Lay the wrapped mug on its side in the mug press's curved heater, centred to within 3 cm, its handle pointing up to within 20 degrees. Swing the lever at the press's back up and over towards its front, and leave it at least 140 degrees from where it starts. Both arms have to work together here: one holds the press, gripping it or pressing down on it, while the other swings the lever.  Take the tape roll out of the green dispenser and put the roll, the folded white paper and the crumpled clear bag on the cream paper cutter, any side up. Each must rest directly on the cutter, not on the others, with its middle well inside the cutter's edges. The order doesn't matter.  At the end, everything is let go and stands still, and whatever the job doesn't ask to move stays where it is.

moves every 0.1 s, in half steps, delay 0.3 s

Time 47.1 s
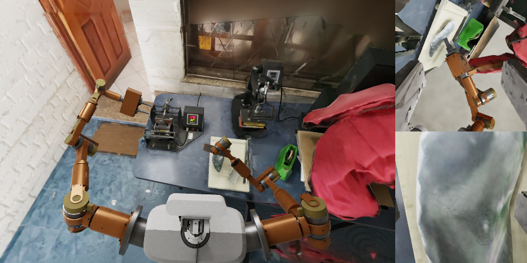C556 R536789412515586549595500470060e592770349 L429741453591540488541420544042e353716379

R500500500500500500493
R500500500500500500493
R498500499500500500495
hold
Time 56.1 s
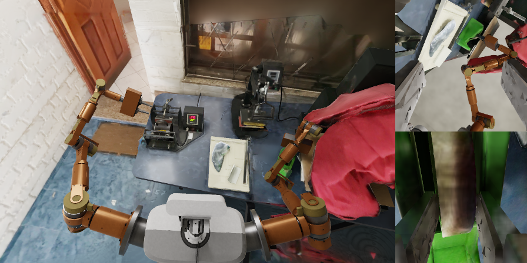C556 R652788405513598488587483454019e605764355 L429741453591540488541420544042e353716379

R500500500500500500505
hold
hold
R499496502
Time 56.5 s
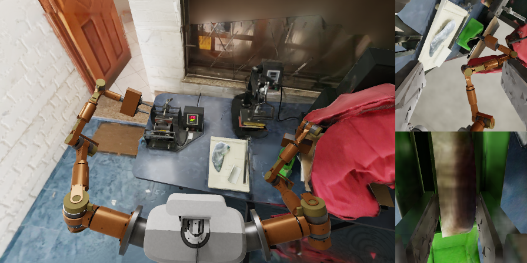C556 R652788405513598488587483454019e605764355 L429741453591540488541420544042e353716379

R498492501
R496490501
R496490501
R495488503
R494486505
R494480505
R493478504
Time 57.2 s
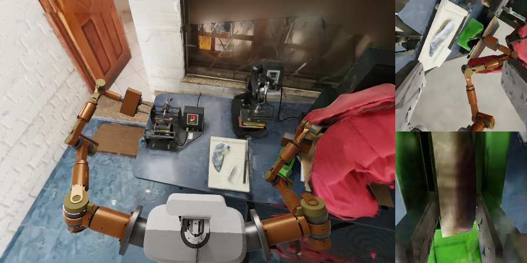C556 R652787405513598487587483453019e605763356 L429741453591540488541420544042e353716379

R494476505
R495472503
R495482503
R497482503
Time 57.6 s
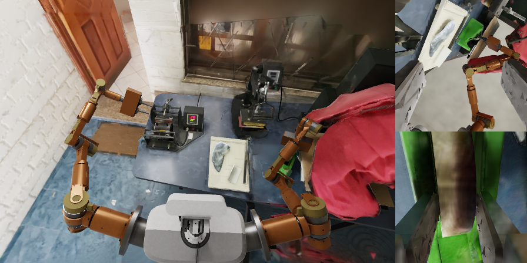C556 R651783406514598487587482454019e605762358 L429741453591540488541420544042e353716379

R495476503
R495480503
R498480501499500498500
R496474501
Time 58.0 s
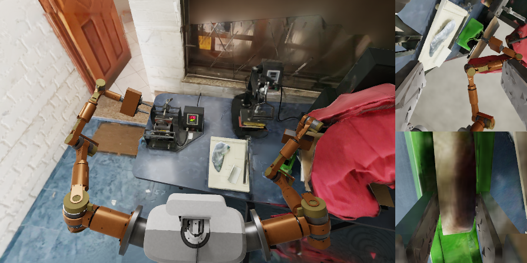C556 R650778406514598487587482454018e606760360 L429741453591540488541420544042e353716379

R495476503
R494476505499500498500
R494472505499500496500
R494474505
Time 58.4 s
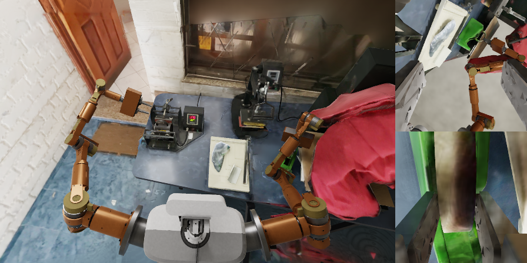C556 R649774406515598486586481454018e606758362 L429741453591540488541420544042e353716379

R487480502503498497500
R480482503506498495500
R480486503506498495500
R480492503505498497500
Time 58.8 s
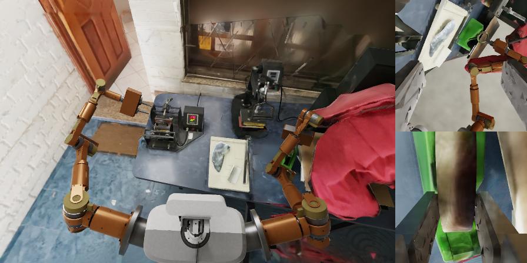C556 R648769407517598487586479454018e605756364 L429741453591540488541420544042e353716379

R479496500505498497500
R481496501505498497500e497510491
R483498501505498497500e498510491
R485500500504498499500
